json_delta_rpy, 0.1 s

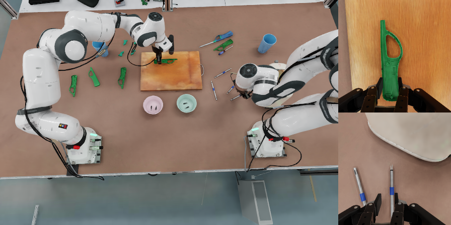R 251 -419 43, 13 -26 -96, -90 -44 0, 30. L 506 74 41, -3 -1 -100, -100 1 3, 33. Camera -230 25 1098, 33 0 -94, -4 -100 -1

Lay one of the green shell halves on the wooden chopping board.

{"left": {"position": {"x": 0.2, "y": 0.3, "z": -0.2}, "grip": 0.00}}
